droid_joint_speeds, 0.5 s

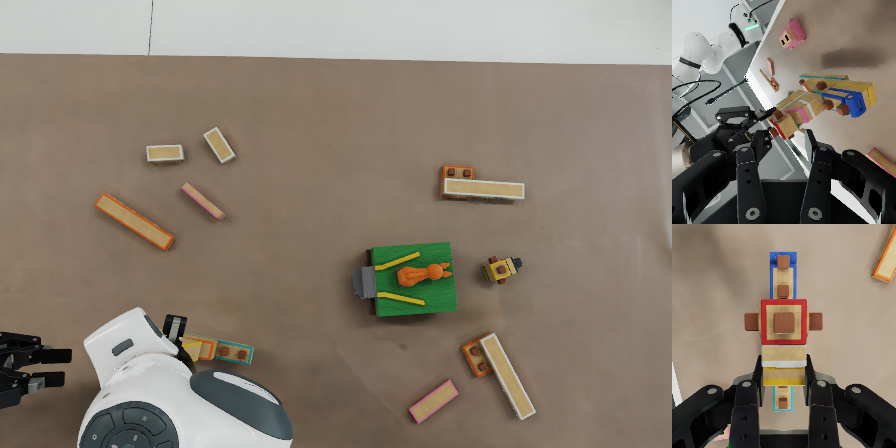R joints 32 24 33 -90 -11 126 -12, 353 235 193, 5 28 -96, 98 -19 0, 32. L joints 12 -17 17 -144 -49 81 -103, 341 378 220, -2 -93 -38, 51 32 -80, 48. Camera 452 1 864, 15 -2 -99, 0 -100 2

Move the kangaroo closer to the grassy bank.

[0.00, -0.13, -0.18, -0.13, -0.03, 0.03, 0.58, 1.00, -0.04, -0.20, -0.10, 0.10, 0.23, 0.13, 0.31, 0.45]
